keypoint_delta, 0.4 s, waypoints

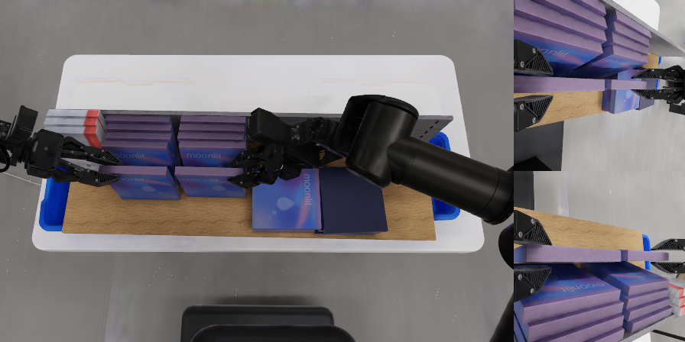R -49 768 238, -72 69 -5, 3 10 100, 25. L -304 760 241, 82 57 -9, -2 -12 -99, 25. Camera 1002, 0 95 30, 100 0 0

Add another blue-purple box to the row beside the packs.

R513490529501491476501504483 L485493529500491480500504487
